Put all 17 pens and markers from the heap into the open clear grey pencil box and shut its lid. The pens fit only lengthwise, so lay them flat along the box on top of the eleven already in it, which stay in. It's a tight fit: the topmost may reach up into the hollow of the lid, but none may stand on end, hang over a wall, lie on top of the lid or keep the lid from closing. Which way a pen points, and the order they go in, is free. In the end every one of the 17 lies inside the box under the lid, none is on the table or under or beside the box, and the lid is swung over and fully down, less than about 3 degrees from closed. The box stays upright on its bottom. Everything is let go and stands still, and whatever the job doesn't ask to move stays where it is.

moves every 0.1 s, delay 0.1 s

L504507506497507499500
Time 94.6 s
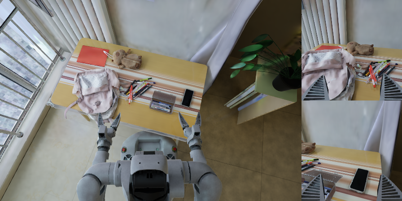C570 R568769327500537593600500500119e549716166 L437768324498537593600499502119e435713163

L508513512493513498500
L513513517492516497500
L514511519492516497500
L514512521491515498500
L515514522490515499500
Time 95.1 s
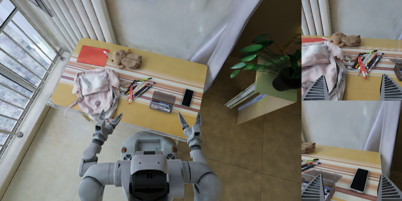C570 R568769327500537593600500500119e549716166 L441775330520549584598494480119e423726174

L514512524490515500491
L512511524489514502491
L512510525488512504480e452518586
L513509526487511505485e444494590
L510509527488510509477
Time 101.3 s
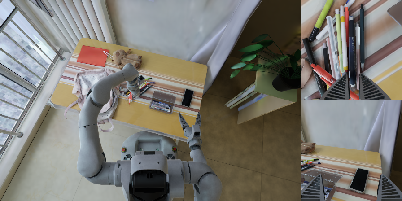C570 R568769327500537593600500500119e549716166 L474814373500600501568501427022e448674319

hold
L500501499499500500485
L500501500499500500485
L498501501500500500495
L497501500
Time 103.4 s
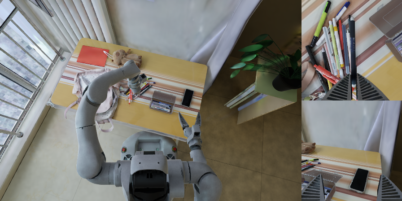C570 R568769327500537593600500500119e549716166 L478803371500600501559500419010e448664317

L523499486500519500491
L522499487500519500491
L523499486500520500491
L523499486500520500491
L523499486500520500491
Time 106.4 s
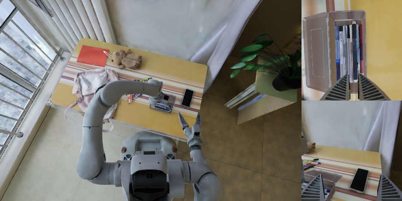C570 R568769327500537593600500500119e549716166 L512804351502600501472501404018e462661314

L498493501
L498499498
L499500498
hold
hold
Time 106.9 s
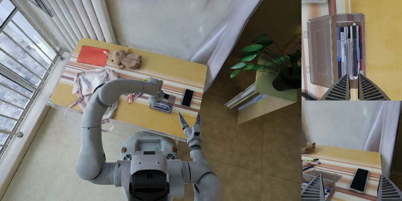C570 R568769327500537593600500500119e549716166 L511801351502600501473501404018e461658314

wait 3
L493500509500496500500
L487500519500492499500
L483501525501486498500
L482502524501482497500
L482502525501481497500
L482501526501481497500
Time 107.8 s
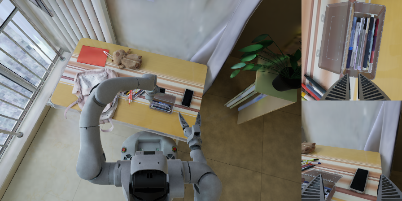C570 R568769327500537593600500500119e549716166 L505801360504600502493502400018e456660315

L482501526501481497500
L482502526501481497500e480513506
L482502526501481497500e481515505
L478505524500480497500
L480504524501480497500
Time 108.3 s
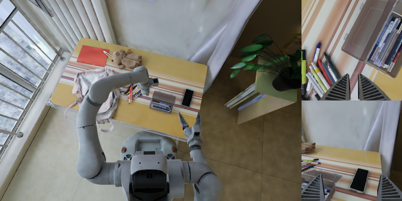C570 R568769327500537593600500500119e549716166 L497801373509599506527503404018e448665318

L481503525501481497500
L480503524501481497500
L480502525501481497500
L480506524501481497500
L482509522501483498500
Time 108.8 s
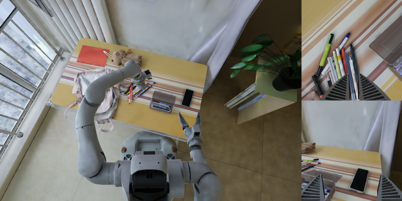C570 R568769327500537593600500500119e549716166 L488802386513598513560502420018e443671319

L486508514500488499500
L491509510500493499500
L493510509500495499500
L494510509500496499500
L496508508500497500500
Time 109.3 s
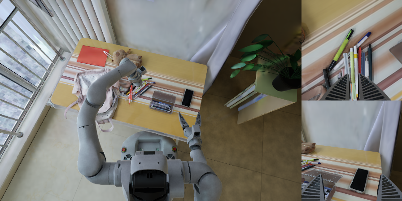C570 R568769327500537593600500500119e549716166 L483805392513598514571501430018e443675319

L496507507501498500500
L496506505501498500500
L495506505
L497505505500498500500
L498505505
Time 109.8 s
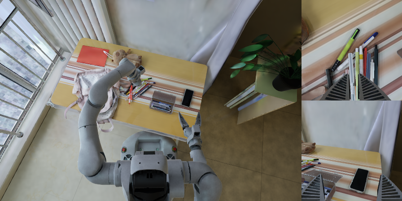C570 R568769327500537593600500500119e549716166 L482808394513598515573501432018e444678319

L496505505501499500500
L497504504
L498502502
hold
hold
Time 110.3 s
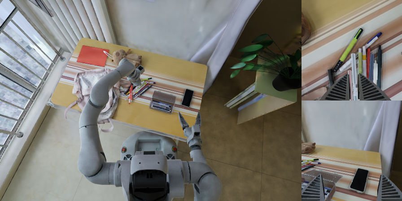C570 R568769327500537593600500500119e549716166 L481809395512598515574501433018e445679320

hold
L500503501500499500500
L500505501500498500500
L500506501
L500505501500498500500
L500505501
L500505501
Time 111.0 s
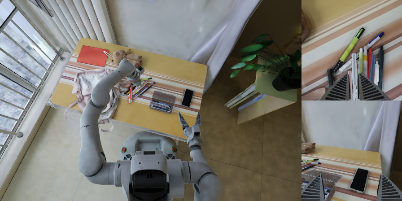C570 R568769327500537593600500500119e549716166 L481811395512598516576501435018e446681320

L500506501
L500505500
L499505500
L498505501
L498504501
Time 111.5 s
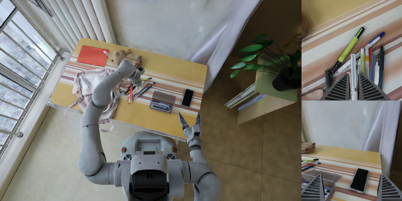C570 R568769327500537593600500500119e549716166 L481813395513598516576500436018e447682320

L498502501
L498501501
L498501501
L498501501
L498501501
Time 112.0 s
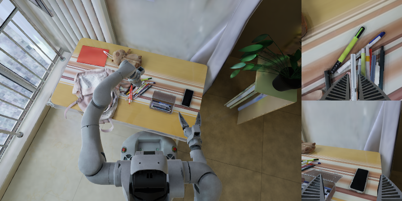C570 R568769327500537593600500500119e549716166 L481814395513598516576500435018e447683320

hold
hold
hold
L500500500500500500489
L500500500500500500489
hold
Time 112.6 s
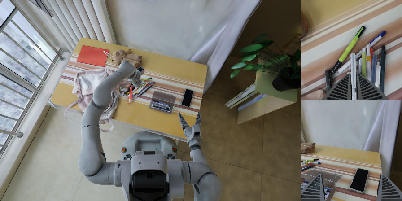C570 R568769327500537593600500500119e549716166 L481814395512598516576501435011e447683320

hold
hold
hold
L500495500500500500490
L500490500500500500490
L499484500500500500491
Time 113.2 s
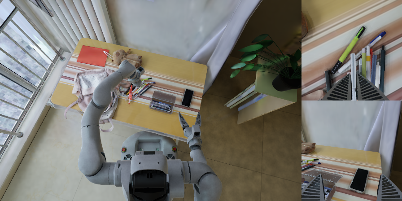C570 R568769327500537593600500500119e549716166 L481813395512598516576501435010e447682320

L500480500
L501475500
L501472500
L500482500
L500492500
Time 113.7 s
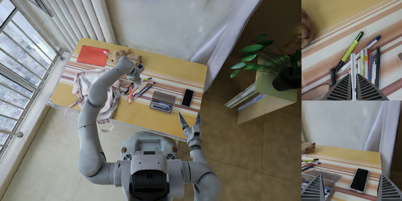C570 R568769327500537593600500500119e549716166 L480803396512598516576501435010e444676319

L501498499
L502499499
L502499499
L501499499
L501499499
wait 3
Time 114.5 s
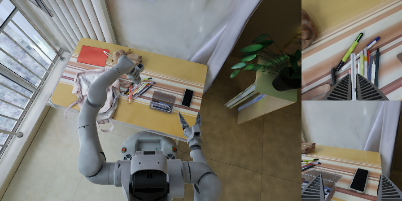C570 R568769327500537593600500500119e549716166 L481802395512598516576501435010e444675319

hold
L510499491500507500491
L521499481500513500491
L525499478500517500491
L525500478500519500491
L526499479500520500491
L526499479501520500491
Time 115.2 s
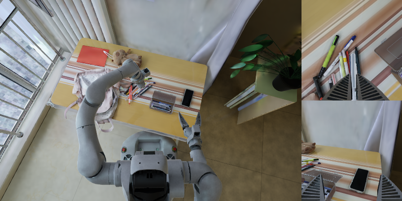C570 R568769327500537593600500500119e549716166 L492802385516598511555500416010e443671319

L527498478501520499491e500495499
L527499477500520499491
L526499477500519499491
L527500477500520500491
L527499476500520500491
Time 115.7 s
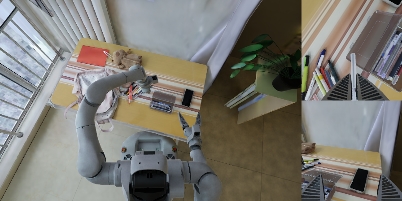C570 R568769327500537593600500500119e549716166 L504802374520598506527500404010e444669318

L527499476500520500491
L526500477500520500491
L527500477500520500491e510502500
L527500475500520500491e509503500
L527502472499520499491
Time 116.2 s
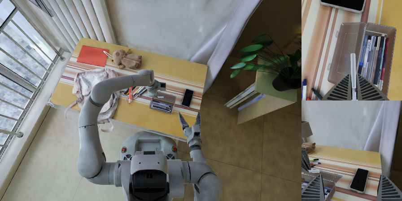C570 R568769327500537593600500500119e549716166 L517801364520598499492501400010e451667318

L527504473500515499491
L527506474500509500491
L521506479500506501491
L511510489500503500491
L503513497
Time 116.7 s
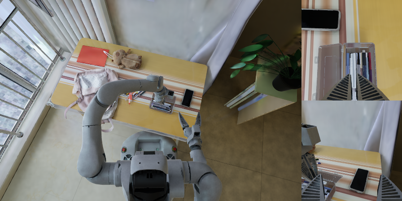C570 R568769327500537593600500500119e549716166 L529803352520598495474500404010e457669317

L500515500
L499516501
L500513500
L500509500
L499505501501501501514
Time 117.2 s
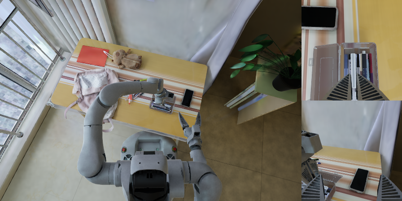C570 R568769327500537593600500500119e549716166 L530808352521598494474500404010e458673318

L499503502501501501509
L499502502500501500507
L498502502e497504501
L498502500
L498502500
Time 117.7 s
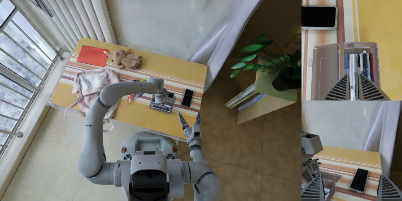C570 R568769327500537593600500500119e549716166 L530809352521598495473501404018e458673318

L499495500
L500488500
L500479500
L500473500
L500482500
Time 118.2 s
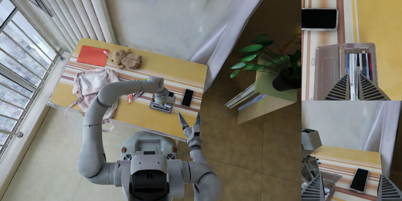C570 R568769327500537593600500500119e549716166 L530803352520598495472501404018e457670318

L500493500
hold
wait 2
L493499509500498499500
L486500520501497499500
L481501528502495498500
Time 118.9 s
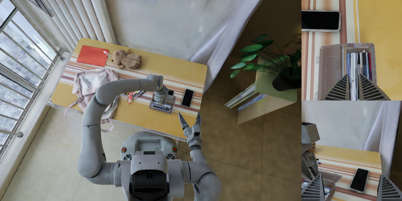C570 R568769327500537593600500500119e549716166 L528801354521598495474501403018e454668318

L479501532503493497500
L479502532503492496500
L479502532503492496500
L478502532503492496500
L478502532503492496500e477511502
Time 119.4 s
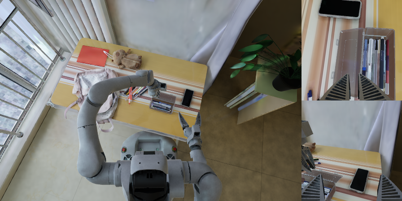C570 R568769327500537593600500500119e549716166 L518801370528596503488507401018e445670319

L477502532503491496500e477512501
L476503531502491496500
L477503532503491497500
L478501533503492496500
L478501532503492496500
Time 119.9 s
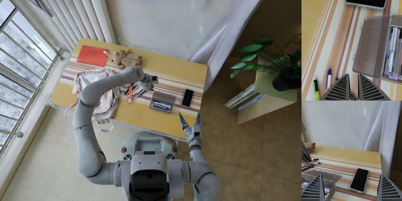C570 R568769327500537593600500500119e549716166 L508801383532594511502511401018e436674319

L478501531503492496500
L479502531503492496500
L479503532503491496500
L480504529503492496500
L487503518501495498500e493512499
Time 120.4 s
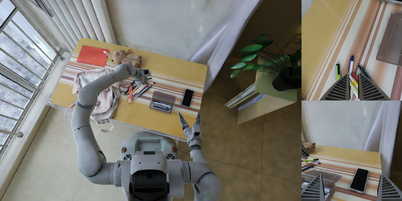C570 R568769327500537593600500500119e549716166 L497802399536591520516515403018e432678318

L491507513501497499500
L489514510500497499500
L489513510
L493509509501499500500
L496507507
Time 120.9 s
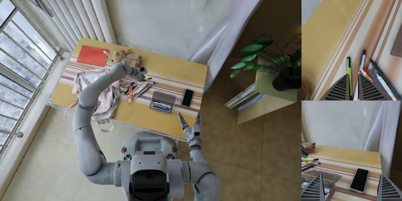C570 R568769327500537593600500500119e549716166 L492805405538590523522516404018e431684318

L496506506501499500500
L497505505
L497504505
L497503505
L497504505500500499500
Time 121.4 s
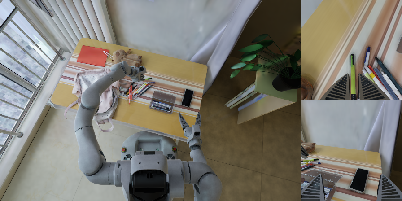C570 R568769327500537593600500500119e549716166 L490807408537589525524516404018e433686319

L498504504
L498503502
hold
hold
hold
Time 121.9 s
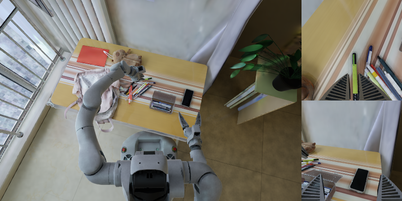C570 R568769327500537593600500500119e549716166 L490808409538589525524516404018e434687319

hold
hold
hold
L500503500
L500505500
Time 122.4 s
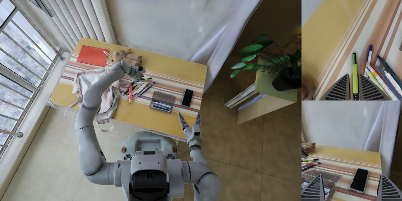C570 R568769327500537593600500500119e549716166 L489808409538589525524516404018e434688319

L500506500
L500505500
L500505500
L500505500
L500506500
